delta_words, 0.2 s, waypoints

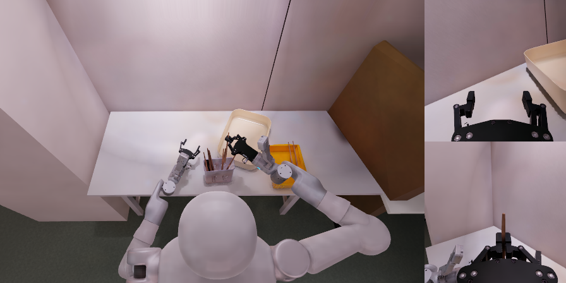R 68 831 549, -80 -17 57, 57 2 82, 4. L -106 1068 666, 39 -8 92, 90 26 -36, 69. Camera 1206, 0 84 54, 100 0 0

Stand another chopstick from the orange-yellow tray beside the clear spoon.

R left 1 down 30 near 1 tipnear 1 cw 2 tipleft 1 close 4
